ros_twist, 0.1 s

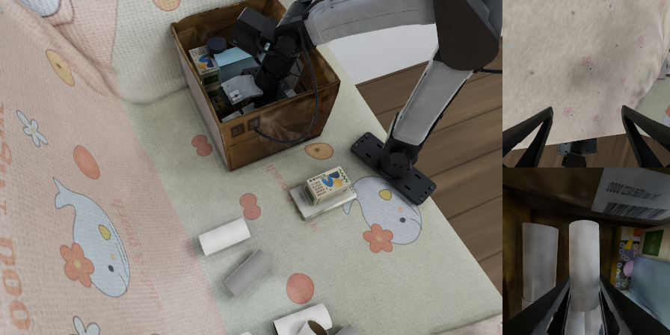R 165 -614 64, 28 -17 -94, -21 -97 11, 37. L 272 249 304, 47 -1 -88, -2 -100 0, 98. Camera 474 -280 671, -31 -33 -89, -74 67 1

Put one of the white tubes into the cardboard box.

right_twist: {linear: {x: 0.000, y: 0.000, z: 0.000}, angular: {x: -0.02, y: -0.03, z: 0.01}}
right_gripper: {position: 0.036}
left_twist: {linear: {x: 0.000, y: 0.000, z: 0.000}, angular: {x: 0.00, y: 0.00, z: 0.00}}
left_gripper: {position: 0.098}
